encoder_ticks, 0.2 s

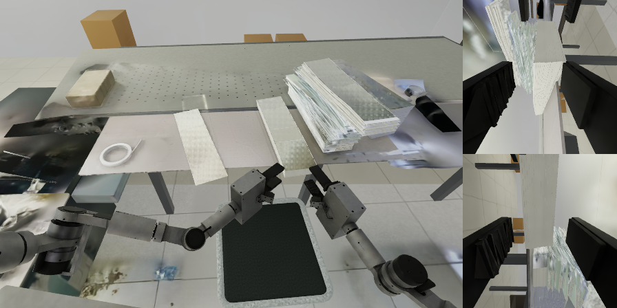R joints 104 -80 -113 -98 -64 22 -4, 565 -171 18, 91 43 -1, 0 1 100, 57. L joints 45 91 -16 -68 71 48 -30, 551 -62 31, 76 -66 -1, -3 -1 -100, 47. Base. Head 8 46. Camera 126 8 549, 69 11 -72, 14 -99 -2
3234,1139,760,930,1323,2298,2004,57,2564,3085,1864,1276,2861,2595,1701,47,0,0,2048,2138,2570

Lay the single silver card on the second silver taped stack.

3232,1139,759,928,1321,2299,2004,56,2573,3077,1847,1233,2826,2595,1751,47,0,0,2048,2138,2570
